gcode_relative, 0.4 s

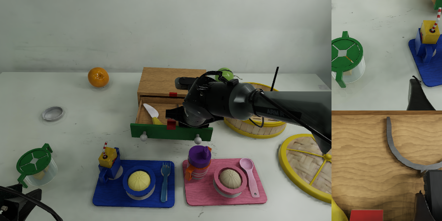R 445 -63 86, 55 -4 -84, -7 -100 0, 25. L 186 249 172, 80 -20 -57, -25 -97 0, 32. Camera 12 19 520, 74 -1 -67, -1 -100 1

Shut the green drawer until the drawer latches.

T1 G91 G1 X-10.6 Y0.2 Z13.3 A-0.1 B0.1 C0.0 S24.8
T2 G91 G1 X0.0 Y0.0 Z0.0 A0.0 B0.0 C0.0 S32.4
